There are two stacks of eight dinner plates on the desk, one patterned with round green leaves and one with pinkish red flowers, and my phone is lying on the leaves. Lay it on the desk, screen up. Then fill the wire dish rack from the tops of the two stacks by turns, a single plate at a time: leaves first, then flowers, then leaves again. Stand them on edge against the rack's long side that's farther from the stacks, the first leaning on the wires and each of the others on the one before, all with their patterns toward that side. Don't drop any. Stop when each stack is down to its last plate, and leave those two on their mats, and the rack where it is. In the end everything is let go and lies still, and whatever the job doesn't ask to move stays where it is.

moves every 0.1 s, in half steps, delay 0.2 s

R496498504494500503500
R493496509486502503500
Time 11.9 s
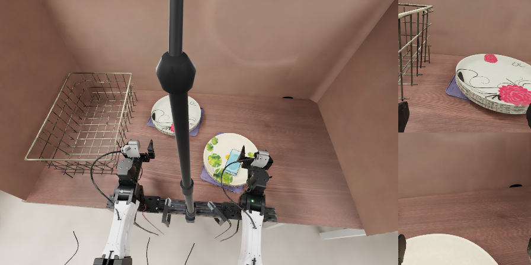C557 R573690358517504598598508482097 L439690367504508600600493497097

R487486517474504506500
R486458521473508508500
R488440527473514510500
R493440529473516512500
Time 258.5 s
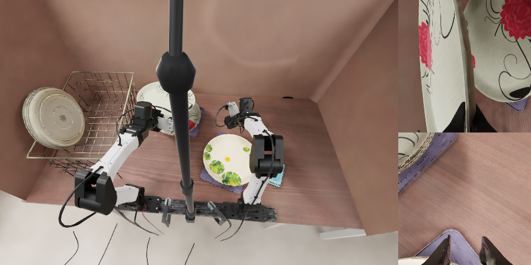C557 R549709408469579553590505544021 L463678397525557579490582444004

R616490407503504464500 L444410499503434492497
R607506412503502468500 L428438500501430492497
R599520419503500472500 L424460501499430494497
R578540433502496480500 L422478503497432494497
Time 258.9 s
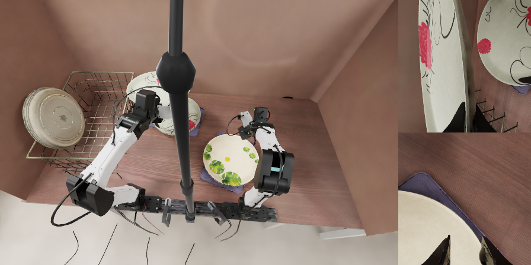C557 R568708391485583553592492539021 L461658395508555583508583444004

R561550446503494486500 L420490503495434494497
R543548460503492492500 L416496504497434494497
R529544467504490496500 L412498502498432496497
R516530478504490500500 L406502500498432496497
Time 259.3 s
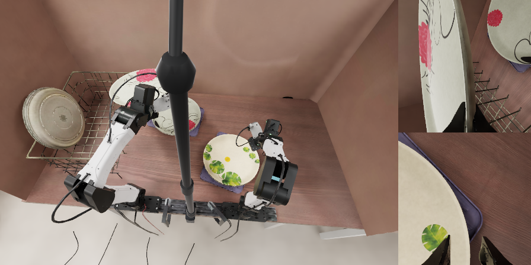C557 R582716380495585553592483536021 L452651393487557581529581448004

R509524483504490502500 L400506501498430496497
R501516490502492502500 L398506499498430498497
R495510494502492502500 L399506497498430498497
R494506499502494502500 L397508497498432498497
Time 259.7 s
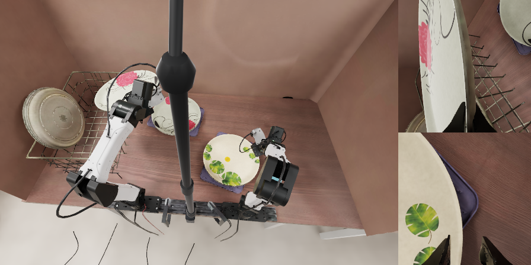C557 R587721376496584554591481537021 L441650391469560573547577457004

R494506499502494504500 L397510497496432496497
R494506497 L398516499493436493497
R494506499 L398524501493438489497
R496504498 L400536505488446483497
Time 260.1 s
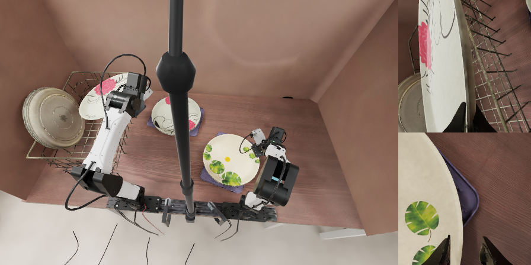C557 R586721376495584554590481538021 L428649390453565560563572472004

R496502500 L406546506486452475497
R498502498 L417558512483464465497
L425568515482472459497
L435572518480480458497
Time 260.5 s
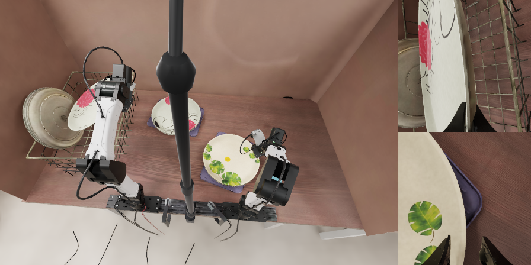C557 R586722376493584554590482540021 L413651390448573544578562490003

L445574517480486456497
L455570516482490459497
L461566514485492463497
L471556511485496471497
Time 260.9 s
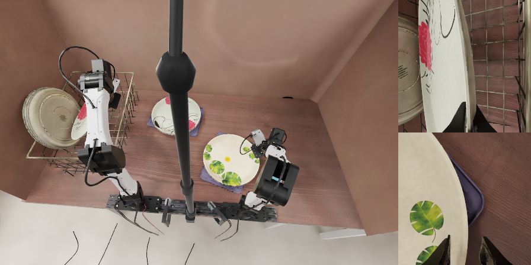C557 R586722376492584554590482540021 L403657393461585535591542498003

L474550506486498477497
L482542504485500485497
L486538499485502491497
L488534497486502495497
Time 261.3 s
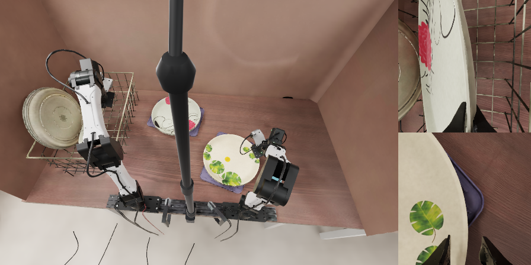C557 R586722376492584554590482540021 L399661395473591532596528501003

L486534495486500497497
L483534493486500499497
L483534493486500499497
L487530493486500499497
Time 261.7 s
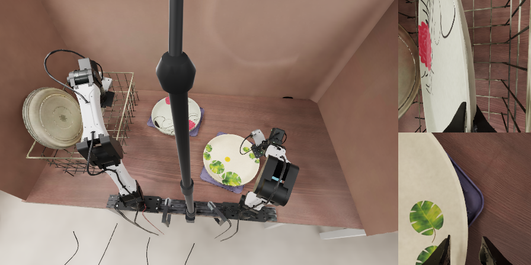C557 R586722376492584554590482540021 L399662395475591533597526500003

L491524495488500501497
L496514496494500501497
L496506496
L496502496
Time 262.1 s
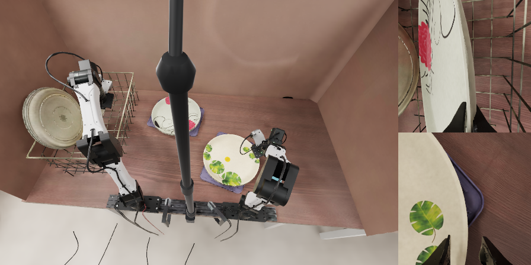C557 R586722376492584554590482540021 L398665395477593528597525499003

L498502496
hold
hold
hold
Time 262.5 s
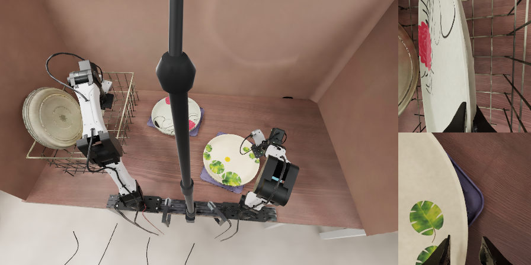C557 R586722376492584554590482540021 L398666395477593527597525498003

L500496498
L500496498
L500494498
L500492498
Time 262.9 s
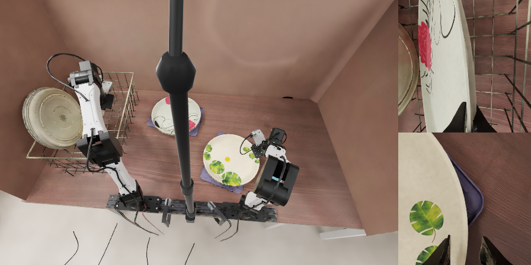C557 R586722376492584554590482540021 L397667395476594526597525498003

L500492498
L490502497
L480510496500498498497
L473518494500496496497
L476522496499498494497
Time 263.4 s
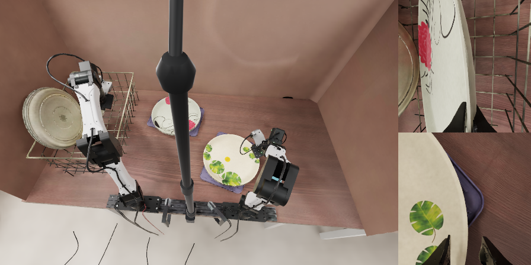C557 R586722376492584554590482540021 L396667395476593526597525499003

L484524499499502490497
L488522501499504490497
L492516503499504494497
L499514506
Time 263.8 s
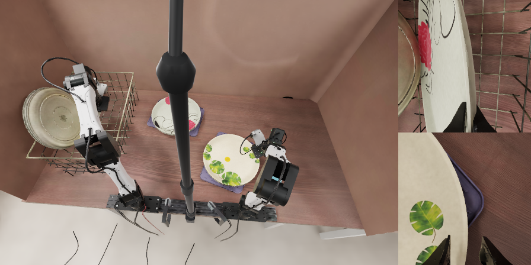C557 R586722376492584554590482540021 L392670393477594526597523502003

L497510506498504496514
L490508505498502496511
L474494506499506508517
L461482510500510518509
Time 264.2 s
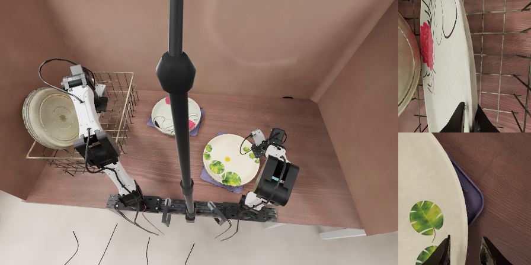C557 R586722376492584554590482540021 L390670393478594526597522502010

L449474513498514526515
L443468513497514530510
L435466512497516532515
L429470512495516535511
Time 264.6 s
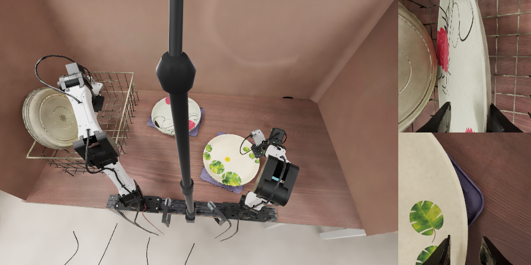C557 R586722376492584554590482540021 L385666393470591529595532498030

L425478513491516533515
L425484511489516533510
L419492513489516533514
L419500513489516533510
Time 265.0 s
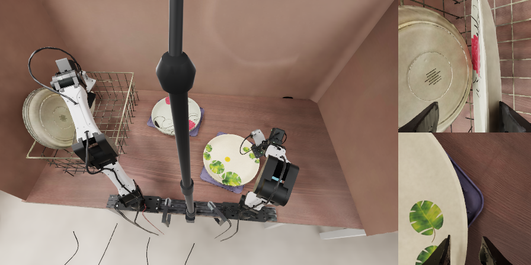C557 R586722376492584554590482540021 L374657394454582534586551494050

L421512509485516530515
L426522505482516526511
L432520504482518526515
L436520504482518524510
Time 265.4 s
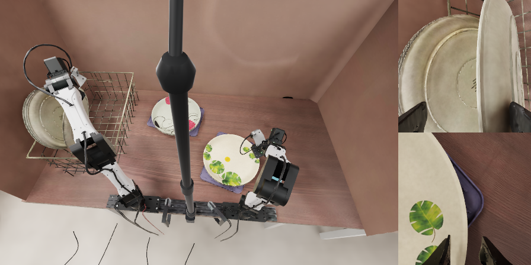C557 R586722376492584554590482540021 L360651397439569539572568491069

L442518503484518522513
L446510505486516521509
L454516506488516519500
L461520508487516517500
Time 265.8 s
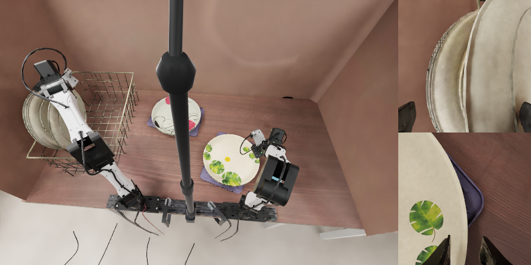C557 R586722376492584554590482540021 L347649397430559540559580486087

L478526506489514509500
L485524507491514507500
L487520509495514507500
L487518509494514505500
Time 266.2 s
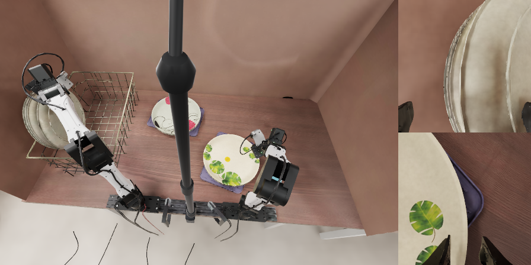C557 R586722376492584554590482540021 L340648397424551541548586481090

L491520509494512503500
L493520513496514502500
L495524514498514500500
L499526514498514498500
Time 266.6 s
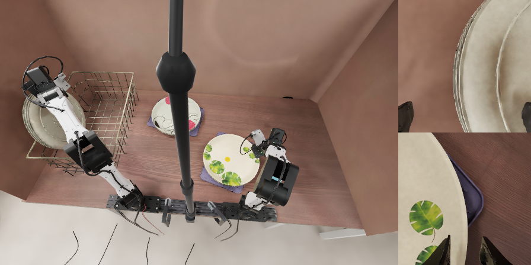C557 R586722376492584554590482540021 L335648396421546541541589479090

L499522514498512498500
L499520514498514498500
L501520514500512496500
L505524514497512494500
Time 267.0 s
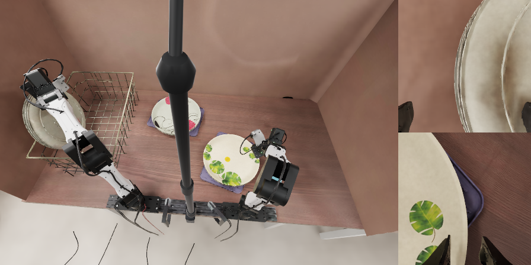C557 R586722376492584554590482540021 L333648396420544542538590478090

L510524517499512494500
L512522517499510494500
L511522515499510492500
L511520515499510492500
